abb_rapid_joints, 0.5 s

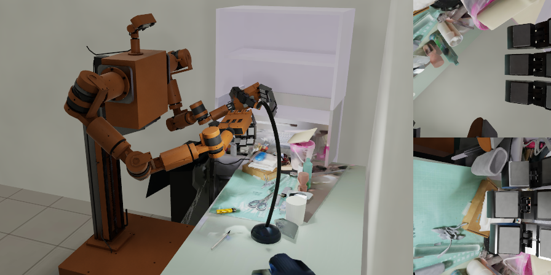R joints 147 -83 -133 -64 -47 -52 90, 439 59 186, 0 12 -99, -80 -60 -7, 15, tips -136 -57 127, -128 -89 122, -89 -101 115, -68 -127 103. L joints 73 93 120 99 99 -60 49, 535 224 322, 57 -70 -42, 61 71 -34, 45, tips -134 60 128, -139 111 128, -115 139 127, -89 161 115. Camera 945 -1678 878, -32 88 -34, 94 34 0
T_ROB_R: MoveAbsJ [146.6,-82.8,-132.8,-64.2,-47.4,-51.6,90.5], vmax, fine, tool0;
T_ROB_R: g_MoveTo 15.1;
T_ROB_R: Set_thumb [-136.3,-56.9,126.5];
T_ROB_R: Set_index [-127.6,-88.5,121.7];
T_ROB_R: Set_middle [-89.0,-101.3,115.2];
T_ROB_R: Set_ring [-68.2,-126.7,103.4];
T_ROB_L: MoveAbsJ [73.1,93.4,119.9,98.7,98.6,-59.5,49.0], vmax, fine, tool0;
T_ROB_L: g_MoveTo 44.8;
T_ROB_L: Set_thumb [-133.9,60.0,128.3];
T_ROB_L: Set_index [-138.7,111.2,128.1];
T_ROB_L: Set_middle [-115.5,138.8,127.3];
T_ROB_L: Set_ring [-89.4,161.3,115.2];

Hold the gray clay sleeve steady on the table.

T_ROB_R: MoveAbsJ [146.2,-76.3,-124.9,-65.6,-38.5,-66.1,94.2], vmax, fine, tool0;
T_ROB_R: g_MoveTo 13.7;
T_ROB_R: Set_thumb [-136.6,-56.7,126.6];
T_ROB_R: Set_index [-128.1,-89.0,121.9];
T_ROB_R: Set_middle [-88.8,-101.1,115.1];
T_ROB_R: Set_ring [-67.9,-126.4,103.3];
T_ROB_L: MoveAbsJ [76.1,87.9,123.8,103.0,85.1,-41.0,45.1], vmax, fine, tool0;
T_ROB_L: g_MoveTo 43.7;
T_ROB_L: Set_thumb [-133.8,59.6,128.7];
T_ROB_L: Set_middle [-114.6,138.0,127.3];
T_ROB_L: Set_ring [-89.1,161.0,115.2];
